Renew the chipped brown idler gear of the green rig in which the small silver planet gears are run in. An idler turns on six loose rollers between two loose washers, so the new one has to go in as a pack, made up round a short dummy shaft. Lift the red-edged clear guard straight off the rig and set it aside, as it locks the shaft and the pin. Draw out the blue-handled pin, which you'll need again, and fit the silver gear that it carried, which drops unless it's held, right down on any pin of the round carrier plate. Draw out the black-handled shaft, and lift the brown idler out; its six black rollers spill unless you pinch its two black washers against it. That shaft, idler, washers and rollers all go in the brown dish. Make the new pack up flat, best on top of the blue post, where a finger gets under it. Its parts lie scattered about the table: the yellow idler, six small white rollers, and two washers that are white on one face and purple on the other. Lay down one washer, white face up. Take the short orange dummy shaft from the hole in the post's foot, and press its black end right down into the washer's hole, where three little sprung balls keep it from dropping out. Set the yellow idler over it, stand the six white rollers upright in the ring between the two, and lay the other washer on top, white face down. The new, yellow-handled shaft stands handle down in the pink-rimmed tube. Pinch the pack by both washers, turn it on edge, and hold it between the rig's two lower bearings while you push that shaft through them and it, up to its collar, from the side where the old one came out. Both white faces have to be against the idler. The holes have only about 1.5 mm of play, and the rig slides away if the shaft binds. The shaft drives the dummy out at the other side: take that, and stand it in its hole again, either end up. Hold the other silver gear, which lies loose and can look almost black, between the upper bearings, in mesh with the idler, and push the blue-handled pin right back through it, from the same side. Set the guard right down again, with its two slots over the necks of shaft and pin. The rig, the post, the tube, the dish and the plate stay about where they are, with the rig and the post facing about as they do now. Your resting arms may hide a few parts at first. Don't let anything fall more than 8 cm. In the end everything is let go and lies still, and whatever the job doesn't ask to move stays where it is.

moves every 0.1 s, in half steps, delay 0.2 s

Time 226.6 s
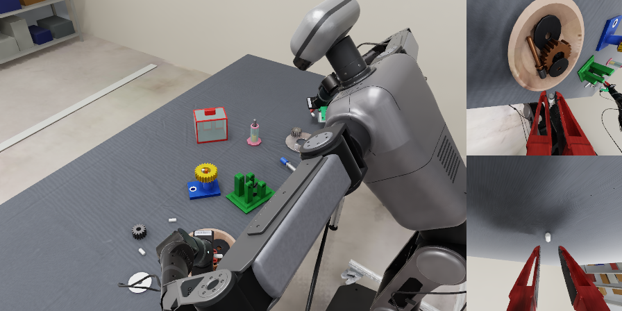C539 R590717600493584554401500486029 L486700402524581554513442581009

L505424568527540545492
L501464530512516521491
L499490510503504506491
L500498504
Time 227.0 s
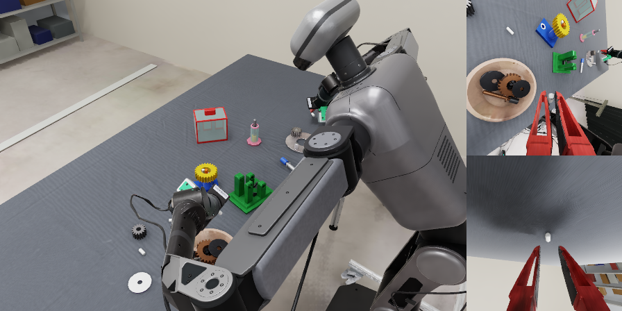C539 R590717600493584554401500486029 L487682420515575565565443551009

hold
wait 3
L493504509502502504491
L475514529505508512491
L456526559508518523491
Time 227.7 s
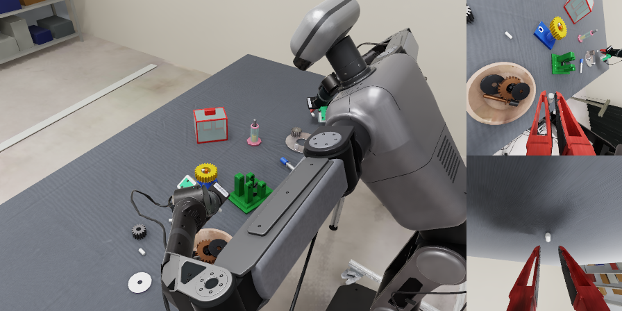C539 R590717600493584554401500486029 L486681421514574565567444549009

L446536594512528533491
L449542626516534541491
L460546651521540544491
L479544667523544544491
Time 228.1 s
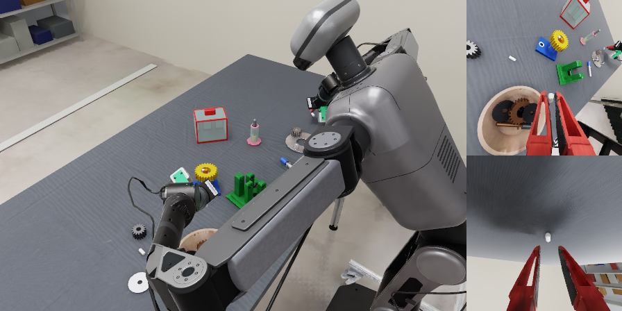C539 R590717600493584554401500486029 L475686433507572569582457537009

L500540675524542540491
L522532671524540538491
L536526651521534532491
L541518620518528522492
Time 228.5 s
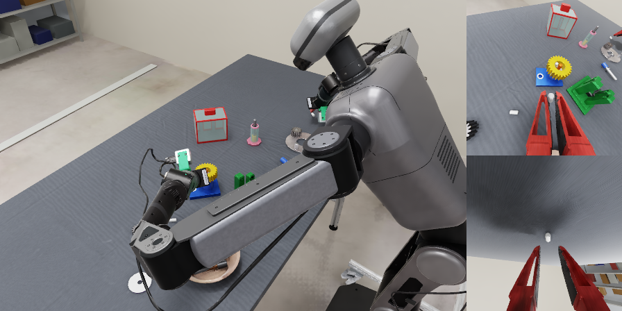C539 R590717600493584554401500486029 L468693467504562579599488505009

L534512577511518513491
L520506534504508504491
L507504509
L500504500
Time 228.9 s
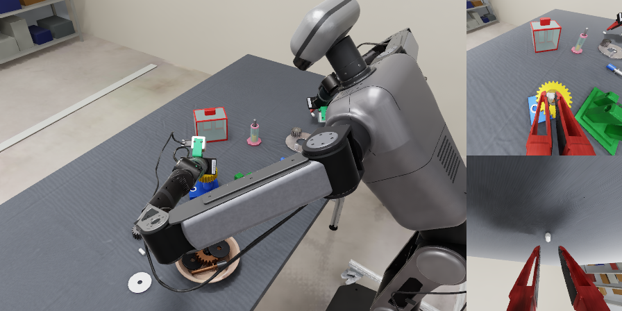C539 R590717600493584554401500486029 L474695483508555583600499491009

hold
L500504498
L500504498
hold
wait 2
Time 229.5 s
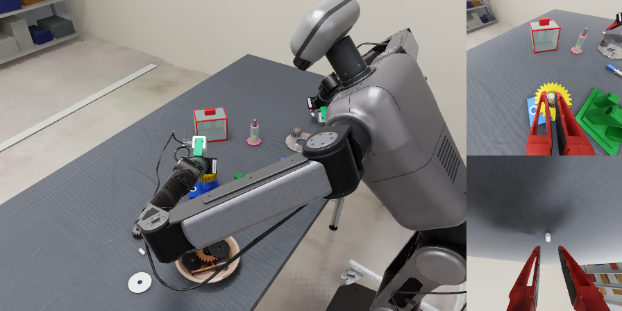C539 R590717600493584554401500486029 L474696483508555583600499491009

hold
L500502500
L500504500
L500506498
L500506500
L500504500
L500504500
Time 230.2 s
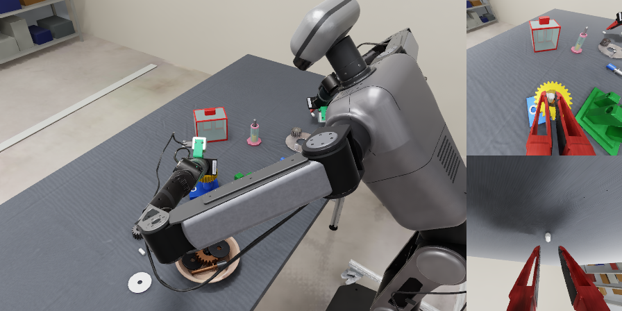C539 R590717600493584554401500486029 L474697483508555583600499491009

L500504502500500502491
L500506502
L502504502
hold
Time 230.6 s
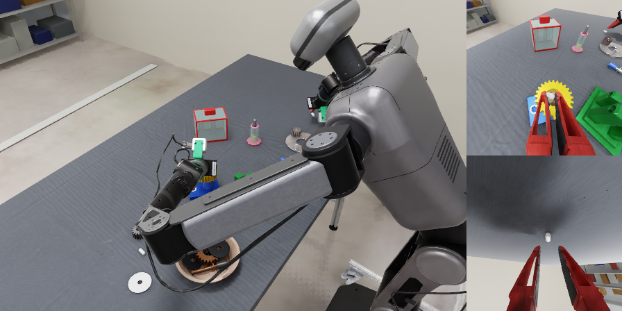C539 R590717600493584554401500486029 L474697483507555583600500491009

hold
hold
hold
hold
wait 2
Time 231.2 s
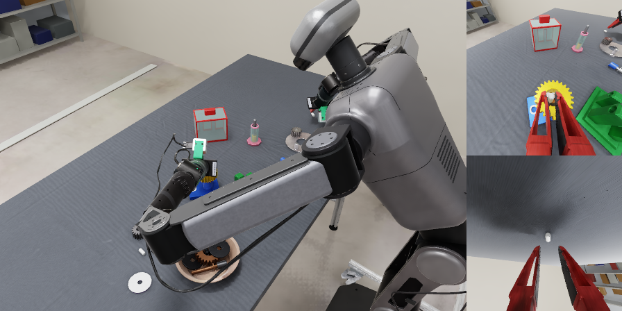C539 R590717600493584554401500486029 L474698483508555583600500491009

hold
L500504500
L500504500
L500506498
L498506498500500502491
L498508500
L500506500
L500506500
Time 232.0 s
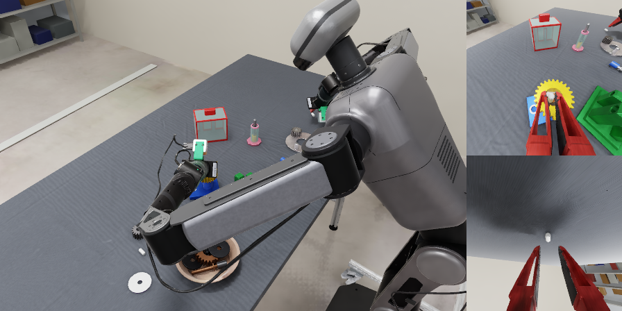C539 R590717600493584554401500486029 L474699483507555583600501491009

L500506500
L500506500
L500504500
L500504500
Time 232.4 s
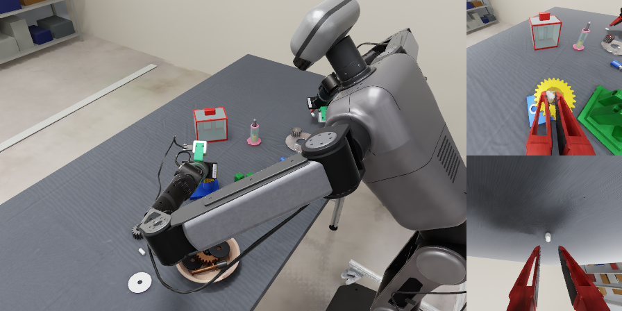C539 R590717600493584554401500486029 L474700483507555583600500491009

hold
L500504500
L500506500
L500506500
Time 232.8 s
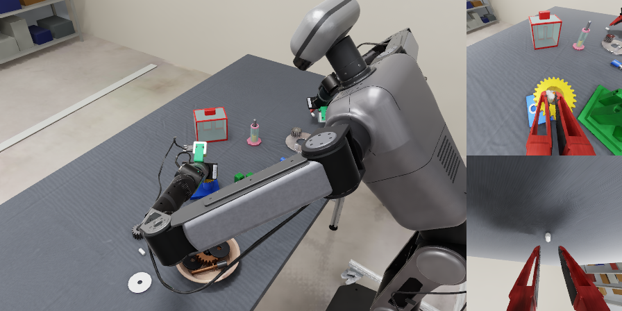C539 R590717600493584554401500486029 L474701483507555583600500491009

L500504500
hold
hold
hold
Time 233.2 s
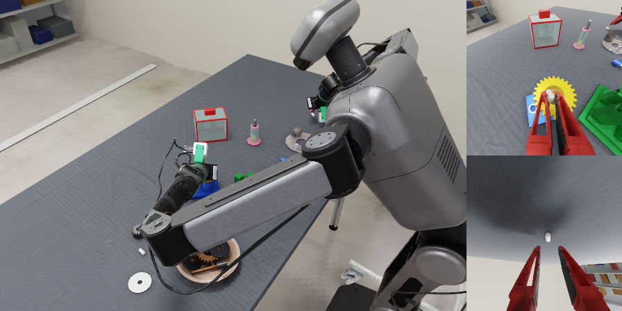C539 R590717600493584554401500486029 L474701483507555583600500491009

hold
L498504502
L498506502
L498504502498500500514
L500502500498500500509
L500500500498500500506
hold
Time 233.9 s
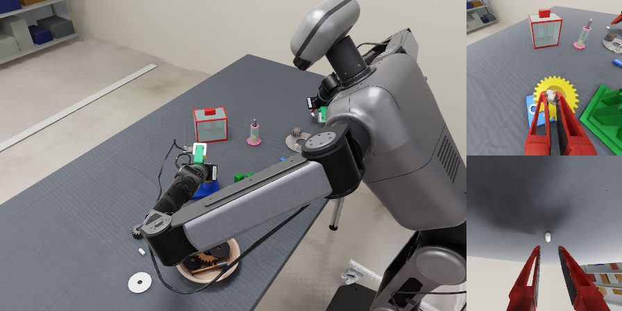C539 R590717600493584554401500486029 L474702483507555583600500491015

hold
hold
L498486500500500500512
L498474500500500500512
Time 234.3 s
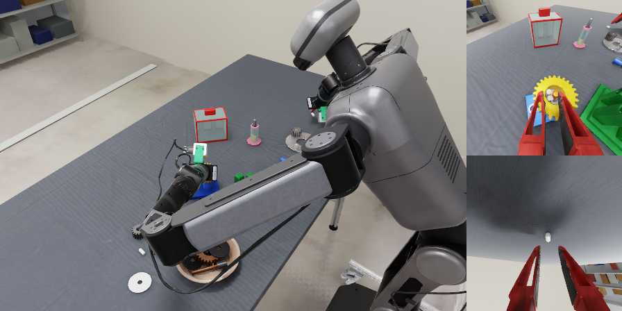C539 R590717600493584554401500486029 L474702483507556583600500491018

L496466498500500502507
L494472499
L492486497
L494496497
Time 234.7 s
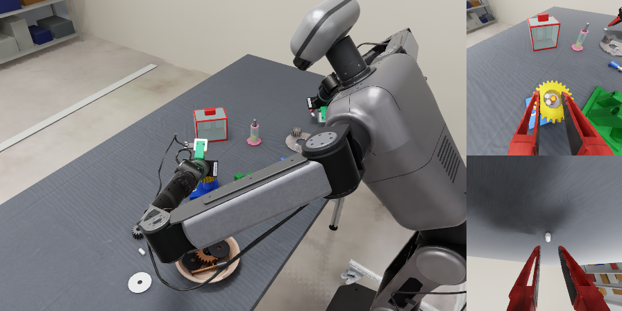C539 R590717600493584554401500486029 L474698484508556583600500490029

L496500496
L498500496
L498500496
L498498496
hold
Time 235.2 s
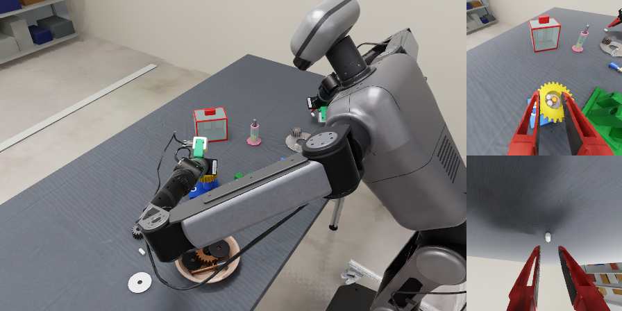C539 R590717600493584554401500486029 L474697484507556583600501491029

hold
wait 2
R498518504500496500500
R497552514498488500500
R499566512498484498500
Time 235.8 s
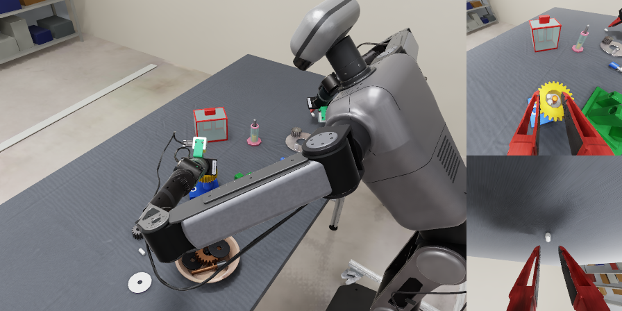C539 R590717601492584554401500486029 L474697484507556583600501491029

R500542502498490498500
R497516494
R496504496
R498502498
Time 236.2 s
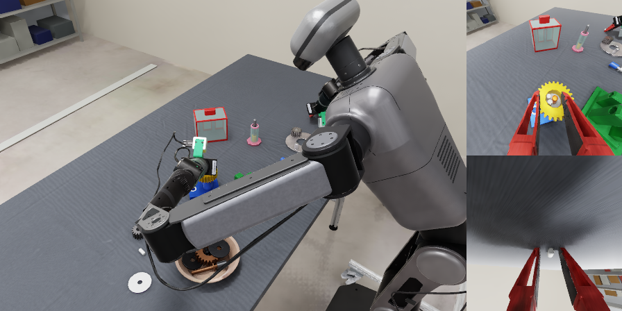C539 R590725603489584553402500479029 L474697484507556583600501491029

R498502498
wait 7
R500504500
R498506502500502500500
R498506502
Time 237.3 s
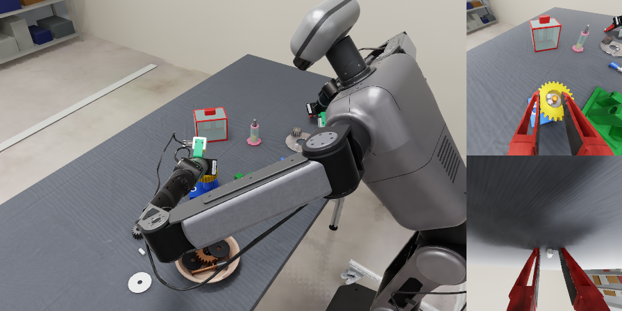C539 R590725603489584553402500478029 L474697484507556583600501491029

R500504500
R500504498498502500470
R500504496498502500470
R502504496498502500484
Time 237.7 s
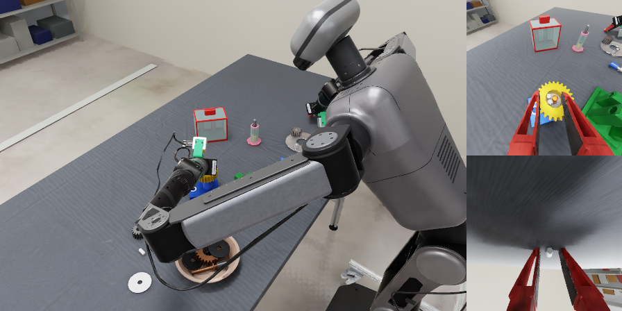C539 R589725604489584554402501478022 L474697484507556583600501491029

R501506494498500500491
R502504496498500500491
R502504496498500500491
R502492496
R500480496
R502470500
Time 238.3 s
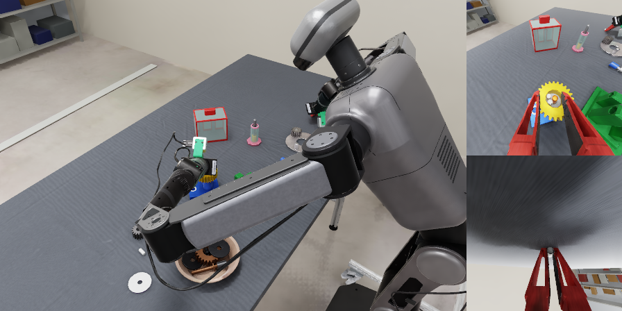C539 R589725604489584554402500479009 L474697484507556583600501491029

R501462508
R502468516506500501491
R504474522508502501491
R502480518508502499491
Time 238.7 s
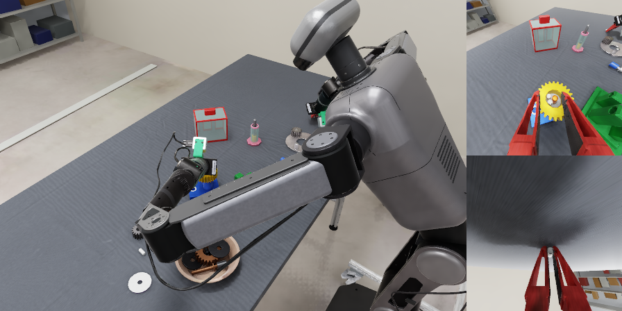C539 R589724600489586550402500478009 L474697484507556583600501491029

R502482516506500499491
R498482516
R498482516506500501491
R501486512
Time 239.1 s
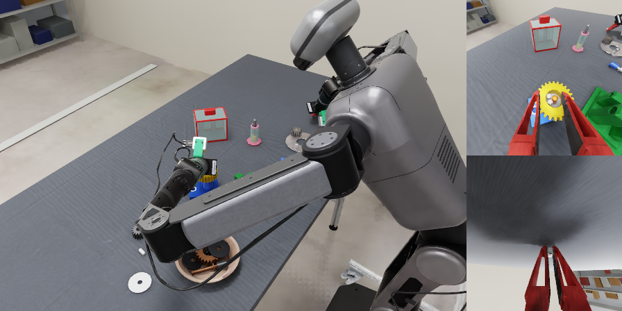C539 R590723601490585551402501479009 L474697484507556583600501491029

R503492508
R501496506
R500498504
hold
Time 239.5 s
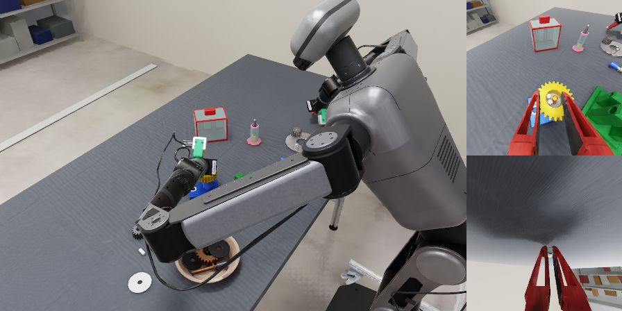C539 R590721602489584552402500479009 L474697484507556583600501491029

hold
L429502477490484505500
L301496421475454511500
L260484395471444515500
L346476428485466512500
L451484477498490504500
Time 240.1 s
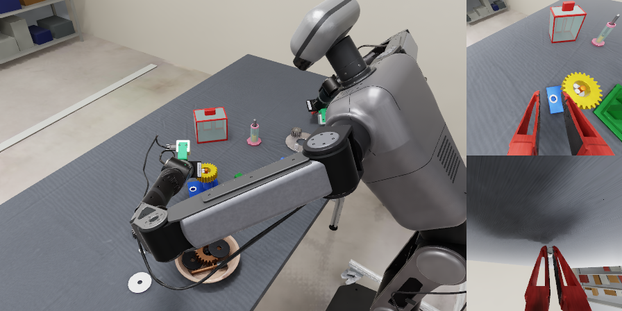C539 R589721603489584553402500479009 L446697472486567573599505514029

L500496502
hold
hold
hold
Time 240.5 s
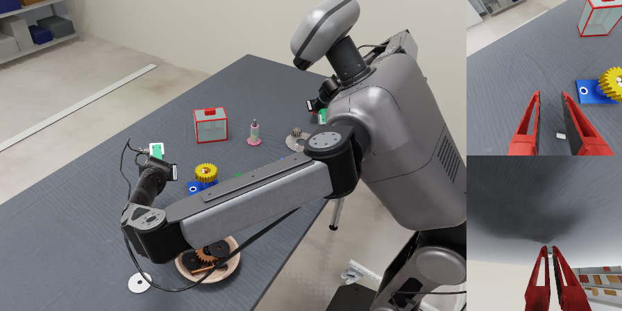C539 R589721603489584553402501479009 L440695469481567572598508518029

hold
L491508495496498500500
L468522479488494503500
L433542453477486507500
L406560426466480506500
L390572395456476505500
L385576367448472501500
L393572342443470496500
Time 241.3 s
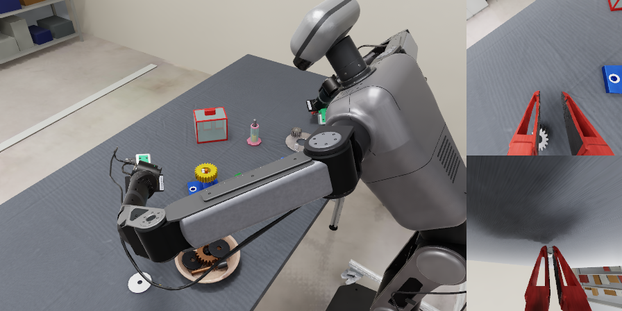C539 R590721603489584553402501479009 L425704457472578556595516526029

L409564325440470488500
L432552312442470480500
L460538313445470474500
L487522320450472469500
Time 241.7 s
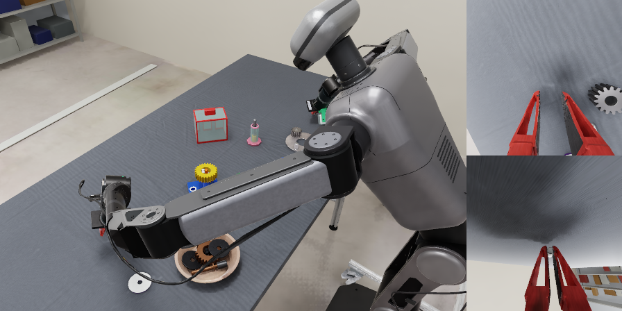C539 R590721603489584553402501479009 L404719419471595507590525536029

L511508336458474464500
L529496356466476461500
L542488379474478461500
L544484407482480464500
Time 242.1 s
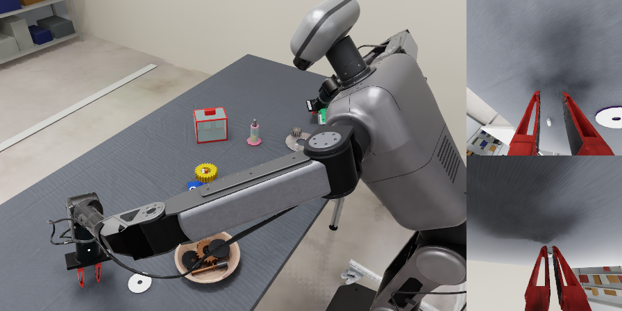C539 R590721603489584553402501479009 L404722387493597476588517544029

L541484431489482469500
L536486456493488477500
L522492480497494486500
L510498495499498494500
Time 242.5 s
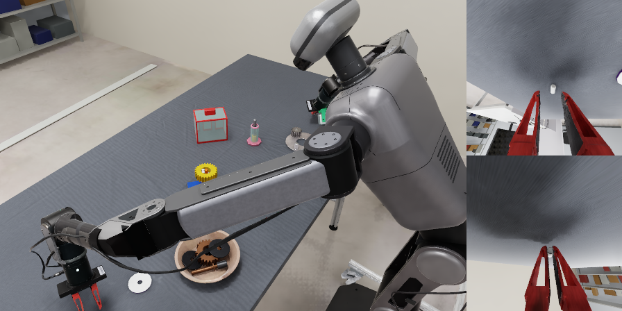C539 R590721603489584553402501479009 L413718367521591465583502555029

L504500502
L504502504
L502502502
hold
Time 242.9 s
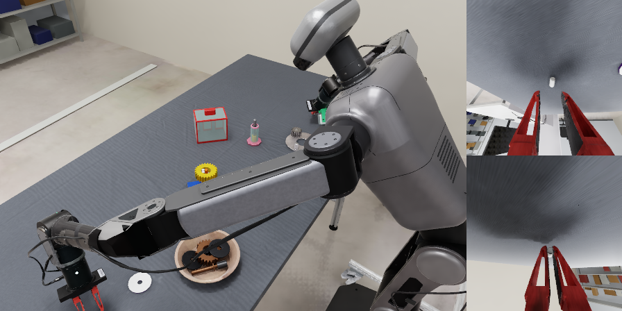C539 R590721603489584553402501479009 L414717366523590464583501556029

hold
hold
R468498487495500509491
R386490452481500528491
R280464397459496551491
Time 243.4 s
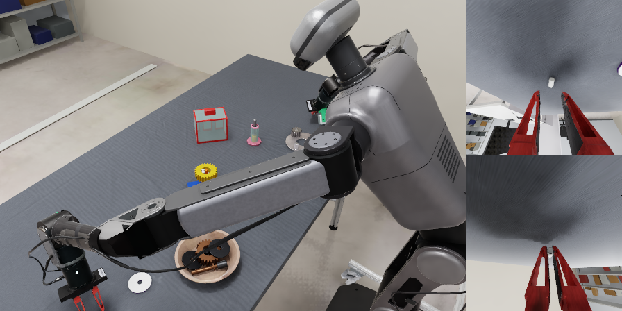C539 R589721603489584553402500479009 L414718367524590465583500556029

R191422336443486566491
R289436384464488544491
R296402363462482542491
R288358319446480544491
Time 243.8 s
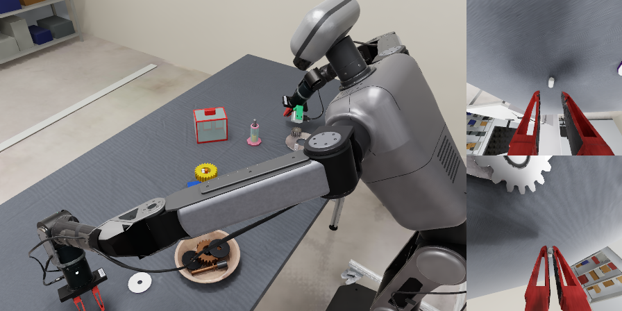C539 R544709580456586527411460480009 L414718367524590465583500556029

R328378357466478536491
R370382353470476525491
R404386355464480518491
R412386371474478521491
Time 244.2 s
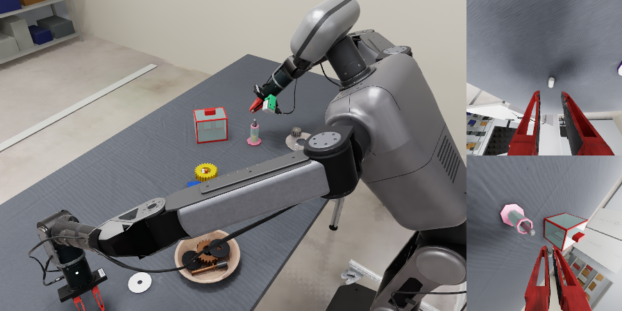C539 R517690557438579501422439486009 L414718367524590465583500556029

R461450432489488507491
R494492481
R499502494
R500502496
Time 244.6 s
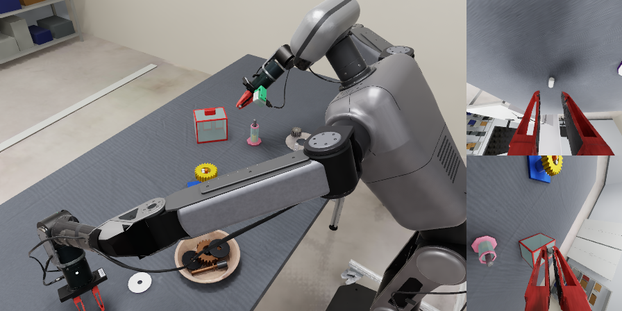C539 R504674539432572484429430487009 L414718367524590465583500556029

R500502496
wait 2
R492510485492500497491
R470534449469504489491
R441560398439512478491
R419580346418516464491
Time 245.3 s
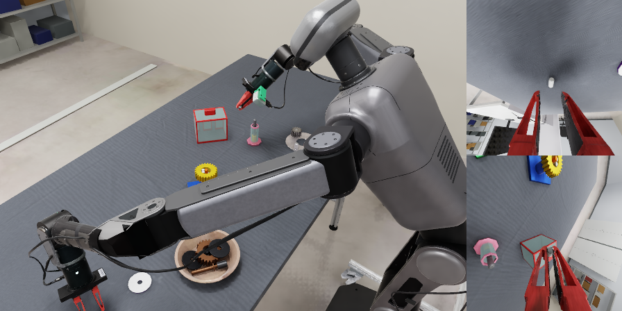C539 R502676536434572480427432496009 L414718367524590465583500556029

R407578309409518457491
R406566293407522456491
R418552299415524457491
R436536332432520463491
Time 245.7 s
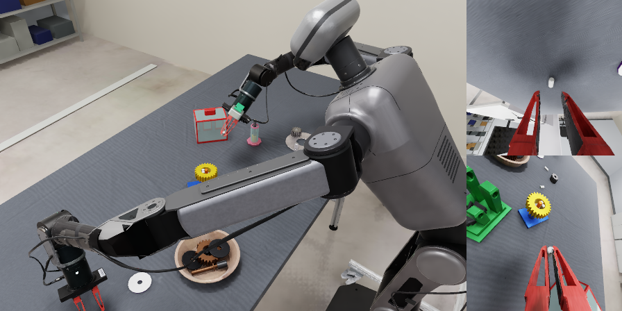C539 R488689509446567450416461538009 L414718367524590465583500556029

R460520388457512476491
R482508448483504490491
R495504486
hold
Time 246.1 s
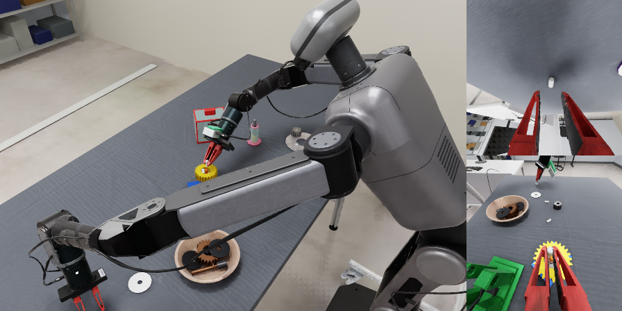C539 R477695481452553430418500557009 L414718367524590465583500556029

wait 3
R500504502
R502506500
R502508500
R500508500
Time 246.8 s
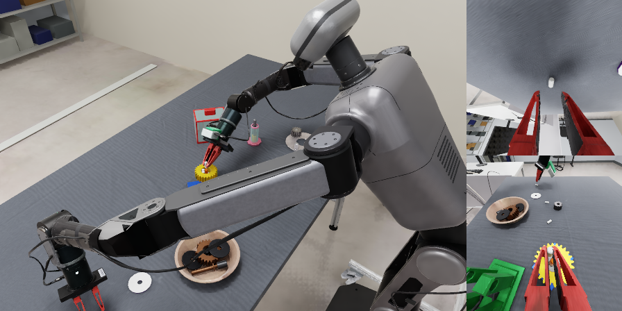C539 R477695481452554431418500557009 L414718367524590465583500556029

R498506500
R500506500
R500506498502500502491
R500506498
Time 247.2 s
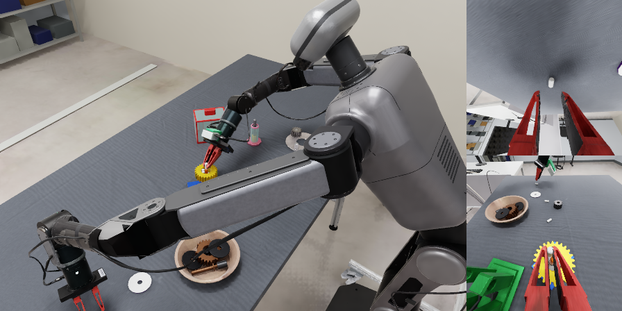C539 R477697482452554431418500557009 L414718367524590465583500556029

hold
hold
hold
hold
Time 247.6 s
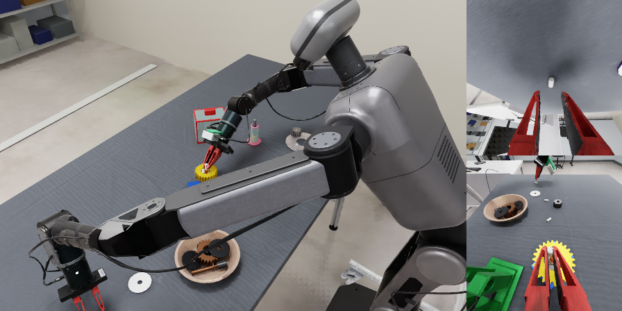C539 R477697482451554431418500558009 L414718367524590465583500556029

R502500496
R503502494
R501502494
R501500494
R502498496
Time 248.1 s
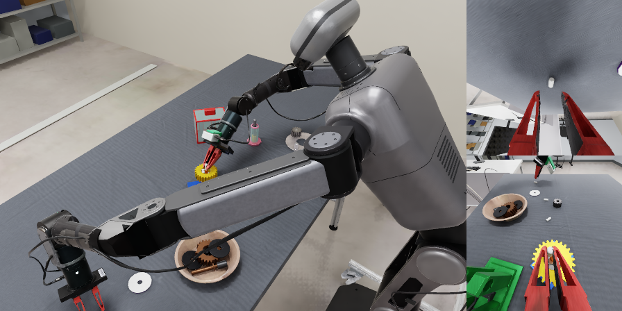C539 R477698482451554432418499558009 L414718367524590465583500556029

hold
hold
hold
hold
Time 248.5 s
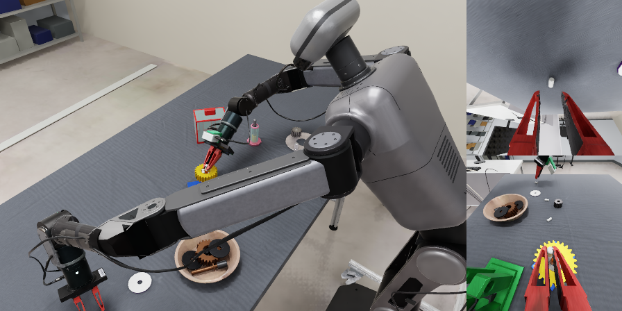C539 R477698481451554431418499557009 L414718367524590465583500556029

R500502502
R498504504
R498506504
R498504502
R498506502
R498506502
R500508500
